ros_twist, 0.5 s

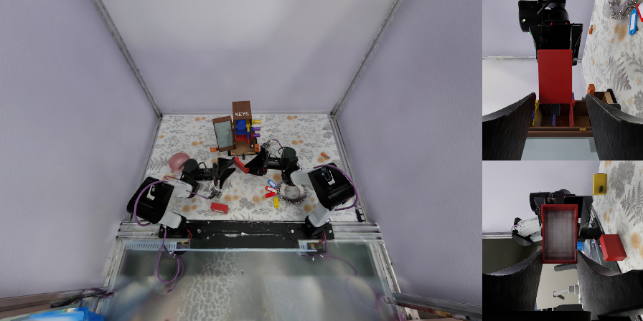R 244 -12 187, 10 100 0, -2 0 -100, 48. L 255 56 179, 4 -100 -1, -1 1 -100, 72. Camera -173 -1 957, 51 2 -86, 1 -100 -2

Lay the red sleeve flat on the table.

right_twist: {linear: {x: 0.000, y: 0.000, z: 0.000}, angular: {x: 0.00, y: 0.00, z: 0.00}}
right_gripper: {position: 0.005}
left_twist: {linear: {x: 0.000, y: 0.031, z: 0.003}, angular: {x: 0.00, y: 0.00, z: 0.00}}
left_gripper: {position: 0.072}
